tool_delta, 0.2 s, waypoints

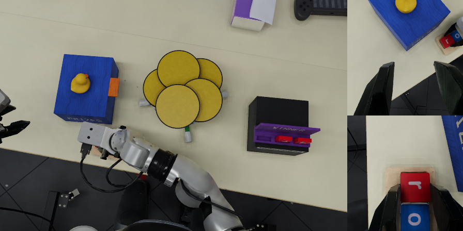R -189 817 127, -55 82 13, 23 0 97, 32. L -331 635 154, 36 84 41, 74 1 -68, 44. Camera 846, 0 97 24, 100 0 0

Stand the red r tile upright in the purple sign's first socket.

R499498493501500497489 L500500500500500500501
